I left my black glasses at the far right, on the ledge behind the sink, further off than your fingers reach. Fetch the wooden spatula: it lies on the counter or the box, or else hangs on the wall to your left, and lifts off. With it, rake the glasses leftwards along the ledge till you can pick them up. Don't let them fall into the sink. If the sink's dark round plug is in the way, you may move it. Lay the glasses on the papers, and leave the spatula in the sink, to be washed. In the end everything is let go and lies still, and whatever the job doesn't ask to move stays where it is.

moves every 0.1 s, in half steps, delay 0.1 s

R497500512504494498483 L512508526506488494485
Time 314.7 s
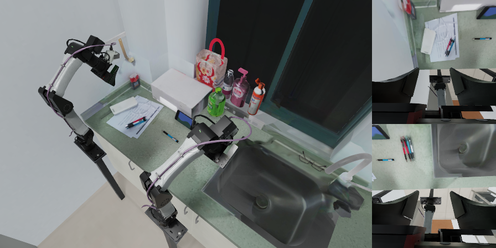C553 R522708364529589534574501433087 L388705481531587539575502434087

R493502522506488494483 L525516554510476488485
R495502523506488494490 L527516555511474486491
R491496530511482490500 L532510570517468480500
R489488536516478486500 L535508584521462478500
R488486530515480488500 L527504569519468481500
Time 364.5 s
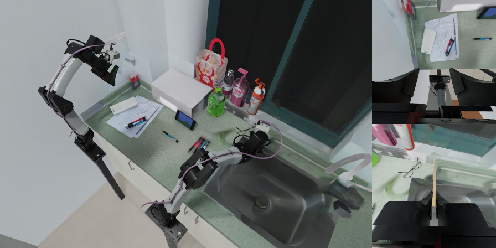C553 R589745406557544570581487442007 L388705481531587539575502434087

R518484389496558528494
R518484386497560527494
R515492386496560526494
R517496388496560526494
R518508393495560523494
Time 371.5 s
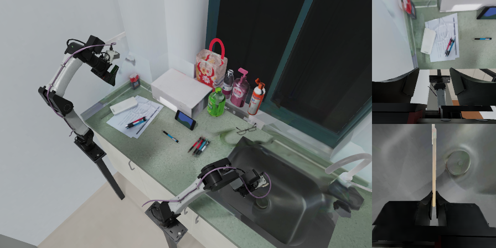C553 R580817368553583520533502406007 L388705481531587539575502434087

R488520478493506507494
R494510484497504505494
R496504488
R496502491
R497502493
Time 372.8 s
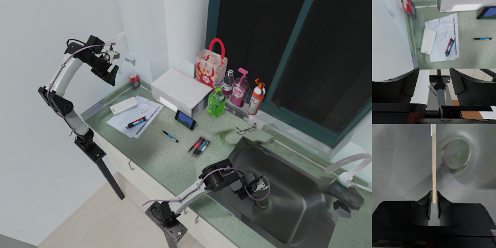C553 R577821364549586515529499404026 L388705481531587539575502434087

R513486513503498495500
R518482516505498492500
R520482517505498492500
R522480518505498492500
R547444530511496479500
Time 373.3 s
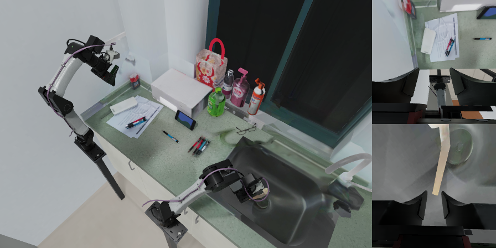C553 R575823362547587513529499404040 L388705481531587539575502434087

R575406543517496466500
R597366552523496453521
R597368552523496453521
R592374549522496455513
R602354552523496448500
R586372547521496456500
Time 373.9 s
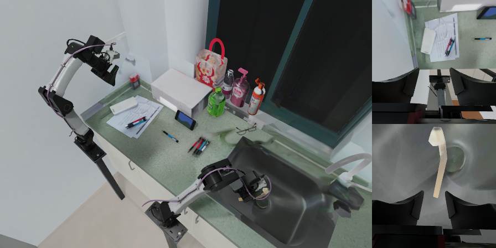C553 R580817364554583516529500404060 L388705481531587539575502434087

R577382544518496460500
R584348546521496456500
R577358544518496460500
R573366542517496461500
R578342545518496460500
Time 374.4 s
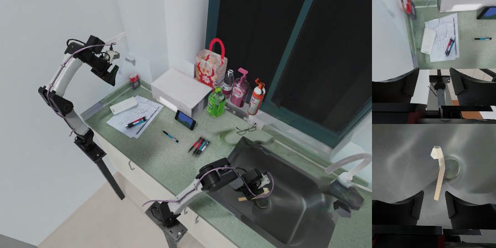C553 R585809366560578518529500404060 L388705481531587539575502434087

R573360542516496463500
R570368539517496466500
R562336537514496471500
R554348534512496474500
R554356534512496474500
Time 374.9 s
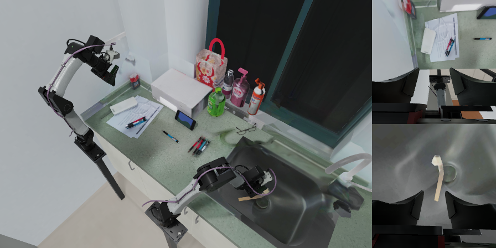C553 R587800367562576519529501404060 L388705481531587539575502434087

R551332532512496477500
R541358528510496480500
R517332522503496492500
R518348523505496489500
R498330518500496500500
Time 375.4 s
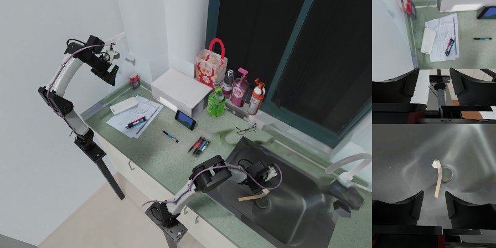C553 R588789368561577518529500404060 L388705481531587539575502434087

R501358522502494494500
R496352552495490490500
R493344583489488484500
R501360581493488481500
R507370597497486472500
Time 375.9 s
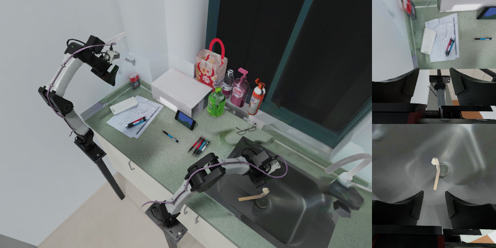C553 R586774371556582513530494405060 L388705481531587539575502434087

R511396587498488470500
R519396593497490467500
R530400580501492468500
R526414594503490466500
R519434597501490468500
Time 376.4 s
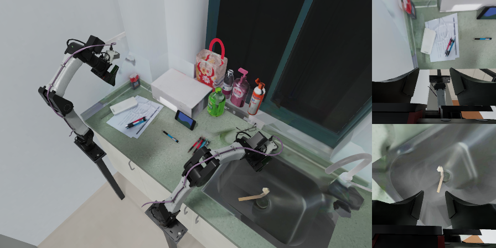C553 R586762384563577512534486407060 L388705481531587539575502434087

R519440609501490465500
R521436598504490467500
R520426603509490463500
R527416607512492458500
R527412621514490455500
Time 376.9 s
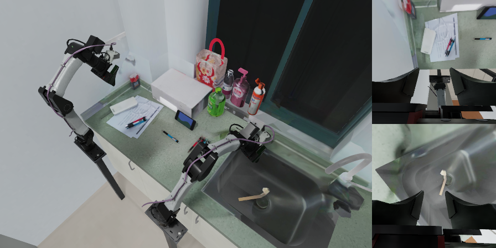C553 R584763396568573509537477410060 L388705481531587539575502434087

R526416609516490460500
R515416614516490460500
R513414615517492459500
R509410624519492455500
R507414609520492461500
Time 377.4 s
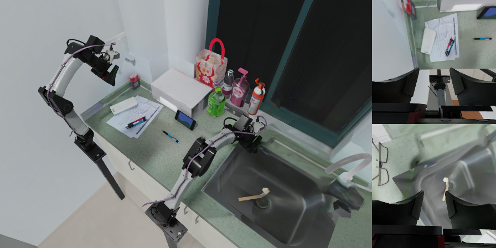C553 R584761410576564511536472411060 L388705481531587539575502434087

R499414610520492461500
R497410609522492462500
R492408621524492458500
R493412604522492465500
R484416608522492465500
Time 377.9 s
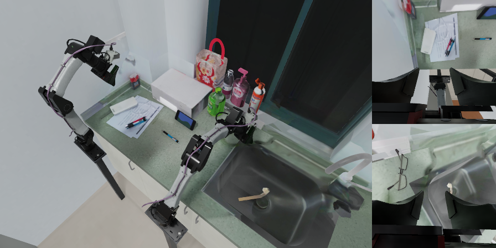C553 R581760424583554514536469412060 L388705481531587539575502434087

R479414608524494466500
R473414613526496462500
R477418599525494468500
R471434595523494472500
R469446590520494475500
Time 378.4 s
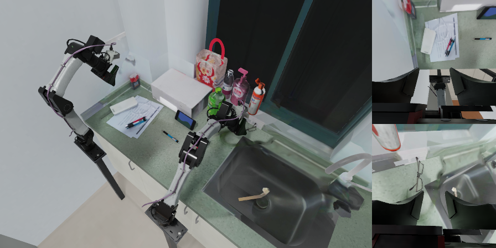C553 R574759437587546518535467412060 L388705481531587539575502434087

R467452590519494474500
R476466572515492481500
R484468556513492487500
R496464540511492490500
R499460535513492491500
